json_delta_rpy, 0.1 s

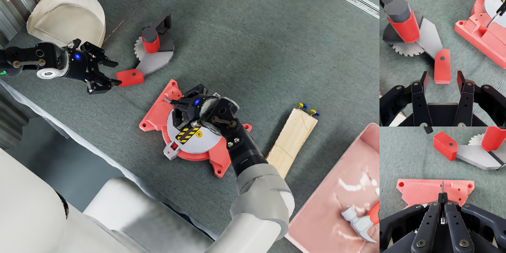R 428 61 72, 3 66 -75, 100 2 5, 4. L 412 246 60, 48 -46 -74, -69 -72 0, 53. Camera 138 -179 1102, 24 16 -96, 56 -83 0

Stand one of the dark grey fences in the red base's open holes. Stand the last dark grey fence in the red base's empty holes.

{"right": {"position": {"x": -0.6, "y": 0.1, "z": -0.3}, "grip": 0.00}, "left": {"grip": 0.58}}
